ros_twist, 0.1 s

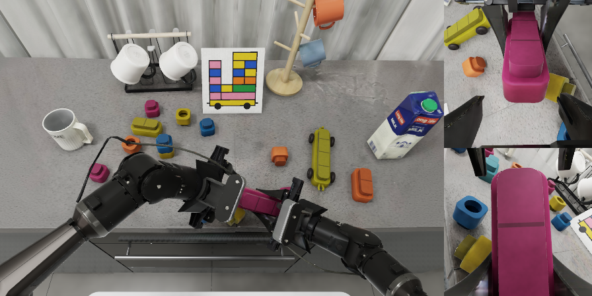R 242 -88 103, 56 76 -32, 78 -36 51, 42. L 245 -13 155, 27 -58 -77, -79 32 -52, 64. Camera -3 5 697, 55 -1 -84, 0 -100 1

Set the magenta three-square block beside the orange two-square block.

right_twist: {linear: {x: 0.032, y: -0.034, z: 0.007}, angular: {x: 0.02, y: -0.04, z: -0.18}}
right_gripper: {position: 0.000}
left_twist: {linear: {x: 0.077, y: 0.135, z: -0.016}, angular: {x: 0.04, y: 0.11, z: 0.44}}
left_gripper: {position: 0.064}
